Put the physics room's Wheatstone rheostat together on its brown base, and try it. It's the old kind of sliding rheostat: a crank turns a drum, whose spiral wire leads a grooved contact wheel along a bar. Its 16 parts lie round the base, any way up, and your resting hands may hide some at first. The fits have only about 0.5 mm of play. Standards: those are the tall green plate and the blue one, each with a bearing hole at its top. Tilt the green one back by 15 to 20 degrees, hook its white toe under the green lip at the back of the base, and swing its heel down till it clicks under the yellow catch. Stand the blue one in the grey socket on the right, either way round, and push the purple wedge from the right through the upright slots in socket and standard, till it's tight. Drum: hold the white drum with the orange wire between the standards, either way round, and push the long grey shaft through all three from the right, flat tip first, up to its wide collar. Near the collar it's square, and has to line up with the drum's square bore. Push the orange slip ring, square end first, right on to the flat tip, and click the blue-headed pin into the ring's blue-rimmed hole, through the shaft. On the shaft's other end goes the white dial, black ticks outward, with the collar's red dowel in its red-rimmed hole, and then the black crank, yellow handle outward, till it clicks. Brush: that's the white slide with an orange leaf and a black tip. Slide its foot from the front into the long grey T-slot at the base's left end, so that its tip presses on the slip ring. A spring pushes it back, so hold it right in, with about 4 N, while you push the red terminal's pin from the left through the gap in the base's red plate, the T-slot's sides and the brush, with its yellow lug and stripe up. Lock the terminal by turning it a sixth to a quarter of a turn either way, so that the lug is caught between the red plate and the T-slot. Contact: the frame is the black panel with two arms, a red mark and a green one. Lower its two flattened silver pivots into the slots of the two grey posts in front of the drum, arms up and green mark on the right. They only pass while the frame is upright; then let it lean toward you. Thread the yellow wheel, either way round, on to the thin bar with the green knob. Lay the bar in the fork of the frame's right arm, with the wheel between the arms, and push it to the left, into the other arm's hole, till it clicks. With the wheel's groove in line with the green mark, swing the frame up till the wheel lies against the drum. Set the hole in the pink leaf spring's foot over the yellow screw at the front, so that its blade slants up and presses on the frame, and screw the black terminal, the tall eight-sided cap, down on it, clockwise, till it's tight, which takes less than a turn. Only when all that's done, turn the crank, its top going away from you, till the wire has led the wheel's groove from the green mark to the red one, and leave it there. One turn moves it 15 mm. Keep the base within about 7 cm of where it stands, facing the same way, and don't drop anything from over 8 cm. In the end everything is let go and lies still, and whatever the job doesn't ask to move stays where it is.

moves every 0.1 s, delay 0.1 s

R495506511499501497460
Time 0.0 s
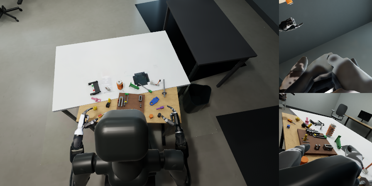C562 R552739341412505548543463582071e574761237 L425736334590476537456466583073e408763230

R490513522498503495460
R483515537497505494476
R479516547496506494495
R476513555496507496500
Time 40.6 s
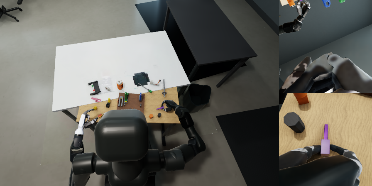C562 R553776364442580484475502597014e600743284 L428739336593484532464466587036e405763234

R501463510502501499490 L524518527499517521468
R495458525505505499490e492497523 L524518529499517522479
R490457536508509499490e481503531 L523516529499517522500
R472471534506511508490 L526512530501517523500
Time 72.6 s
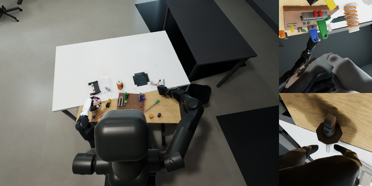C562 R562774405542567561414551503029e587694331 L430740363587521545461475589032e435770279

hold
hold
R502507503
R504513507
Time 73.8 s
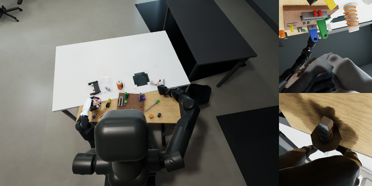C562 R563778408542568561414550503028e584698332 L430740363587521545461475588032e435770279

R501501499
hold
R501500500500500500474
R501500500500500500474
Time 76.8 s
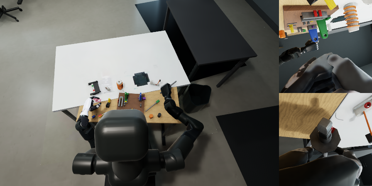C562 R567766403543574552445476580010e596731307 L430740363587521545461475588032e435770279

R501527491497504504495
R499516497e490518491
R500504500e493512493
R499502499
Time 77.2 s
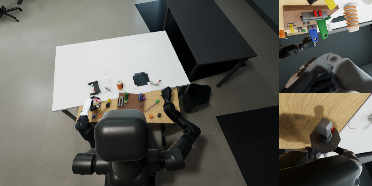C562 R568772401543576548449476583010e593738303 L430740363587521545461475588032e435770279

R498502499
hold
R499499501
hold
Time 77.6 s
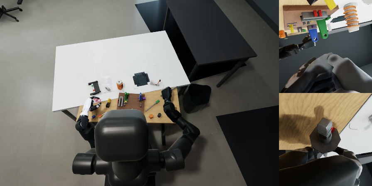C562 R568773401543577548449476583010e592739303 L430740363587521545461475588032e435770279

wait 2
R499505501
R499511501500499500495
R499514500
R499514499e488517491
R499512499e487519489
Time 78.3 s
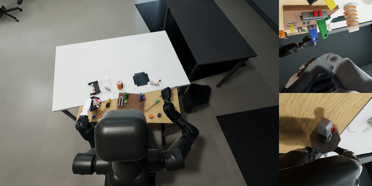C562 R567775402543575550447476581010e591741302 L430740363587521545461475588032e435770279

R498513497499500502495
R497511496
R500505498e497505496
hold
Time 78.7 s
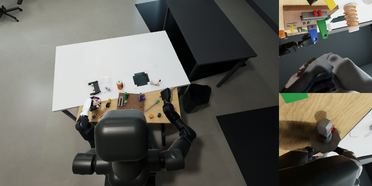C562 R567778401542576550447476581010e588745300 L430740363587521545461475588032e435770279

R500502499
R499502499
hold
hold
R500500499499500500528 L505495513502504508533
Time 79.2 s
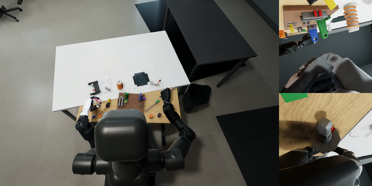C562 R567778401541576550447476581010e587746299 L430740363587521545461475588032e435769280

R500499499499500500528 L511491525503508516533
R502500499499500500517 L515487535505510522519
R503500498500501500505e492510492 L514485538506510525505e484483536
R500494496e492512490 L513488537506510526500e484483534
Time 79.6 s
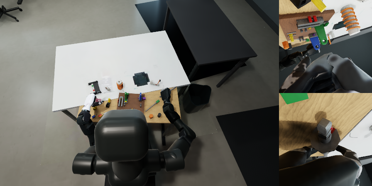C562 R568777401542576550447477581027e587746299 L435739373583543536479464591062e430766288

R496492493 L514490536506509525500
R491485491 L513495533507508525500
R492478490 L513500531507508526500
R494469482500499505500e508502487 L514506527507508526500
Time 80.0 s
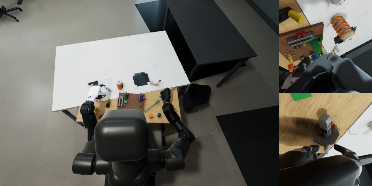C562 R564772398541577548448476582027e587749295 L440738385567567531504454589062e425761297

R497465474500499511500e512503479 L515509525507508525500
R496463463501498518500 L517513521507509525500e479489508
R495464456501497521500 L519516519508510524500e475488507
R488463456502499518500 L517518516508510525500
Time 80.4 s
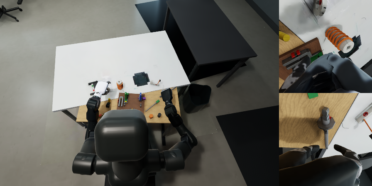C562 R560757386520584550451464580027e590750289 L448743394546583533531451581062e420757301

R480463458502500515500 L516519514508510525500
R471470461500500513500e482517488 L520517512508512524500e480485511
R468476464499500511500e472522493 L521516511508513523500e478481513
R471484470499501510500 L513513511508510522500
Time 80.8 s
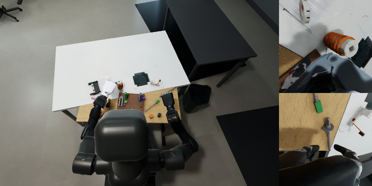C562 R553745371507587549460457581027e590753283 L457752398523590536559458569062e414753304

R476488475500500508500 L508509511507508519500
R485491481500501506500 L506504506504505510500e487485511
R490493484499501505500e481511497 L503501502501503503500e486486508
R494496491499501503500e485508498 L496498502
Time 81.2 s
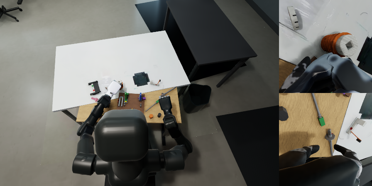C562 R547741363501588548464455582027e583757282 L460755400512591540570464562062e410749307

R496498497 L495498503
R499501499 L498499501
hold
hold
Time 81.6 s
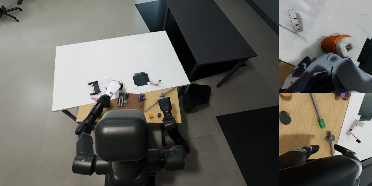C562 R545741362499588548465454582027e580759281 L459754400511591540570464562062e408747308

hold
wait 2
L504502503502502506500
L507504506505505512500
L510504508506508515500
